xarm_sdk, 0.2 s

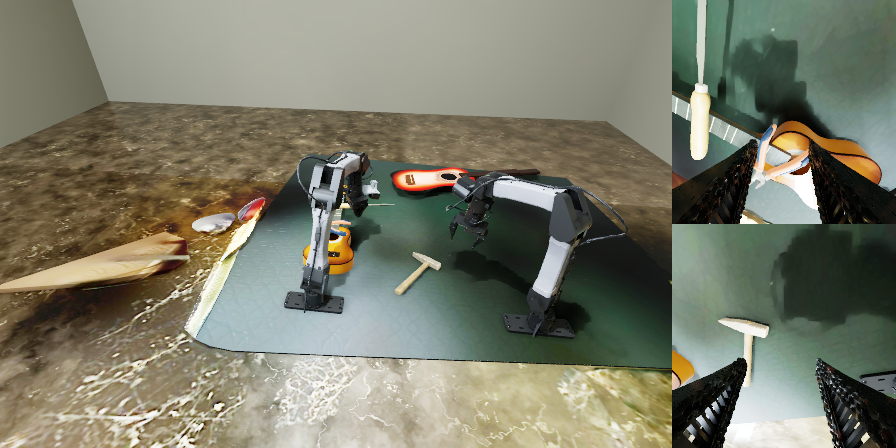R 229 -138 146, 7 12 -99, -38 -91 -14, 75. L 390 259 136, 15 -4 -99, -87 -48 -11, 55. Camera -812 170 914, 81 11 -57, 14 -99 0
right.set_servo_cartesian([229.3, -137.6, 146.4, -172.1, -1.1, -22.7])
right.set_gripper_position(683)
left.set_servo_cartesian([390.5, 259.1, 136.1, -173.5, -6.2, -61.6])
left.set_gripper_position(496)

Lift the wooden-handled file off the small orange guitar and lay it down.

right.set_servo_cartesian([226.8, -108.6, 136.5, -174.0, -0.7, -26.4])
right.set_gripper_position(681)
left.set_servo_cartesian([417.4, 286.8, 132.7, -171.1, -5.4, -68.3])
left.set_gripper_position(497)
